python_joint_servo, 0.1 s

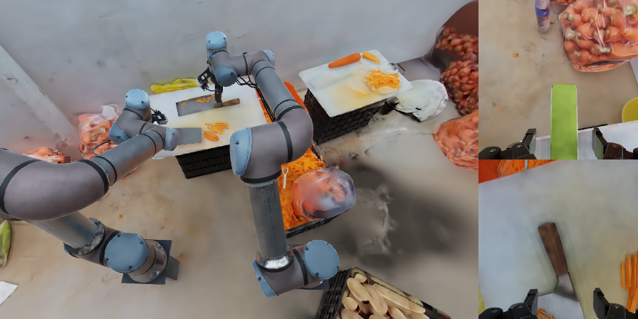R joints 108 -47 58 -104 -90 -71, 716 65 533, 7 3 -100, -100 2 -7, 65. L joints 76 -84 122 -128 -78 70, 484 375 472, 5 19 -98, 99 11 7, 65. Camera -119 -47 1441, 48 1 -88, 3 -100 1
right.servo_j([1.878, -0.820, 1.004, -1.822, -1.570, -1.233])
right.gripper.move(0.065)
left.servo_j([1.323, -1.472, 2.129, -2.228, -1.364, 1.217])
left.gripper.move(0.065)

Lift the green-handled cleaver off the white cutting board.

left.servo_j([1.328, -1.456, 2.140, -2.257, -1.364, 1.222])
